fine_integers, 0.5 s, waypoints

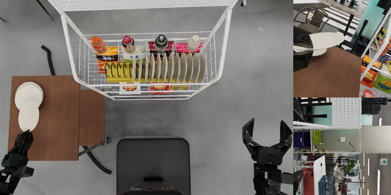R 319 -410 365, 100 -10 -1, -10 -100 0, 94. L 247 588 142, 87 -6 -48, -46 -42 -78, 3. Camera 313 -10 1097, 10 3 -99, -1 -100 -4
31872,-40965,36488,21766,-1046,21647,9420,24728,58825,14158,-19507,13007,-12056,327

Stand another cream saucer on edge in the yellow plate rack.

31876,-40938,36474,21776,-1045,21640,9420,28406,39096,10616,-20896,11161,-17398,0
